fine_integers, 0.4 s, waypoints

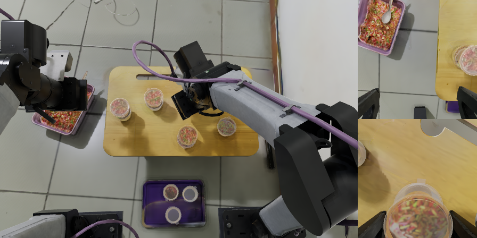R 321 -65 60, 23 11 -97, 45 -89 0, 57. L 295 234 159, 25 1 -97, 1 -100 -1, 75. Camera 58 -12 717, 31 -2 -95, -3 -100 1
32063,-6500,5989,-29768,-7039,-3875,5733,29519,23435,15939,-31112,-80,-3877,7486

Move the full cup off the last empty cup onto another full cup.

31884,-6617,5815,-29870,-7037,-3628,4841,29522,23434,15936,-31112,-80,-3876,7506
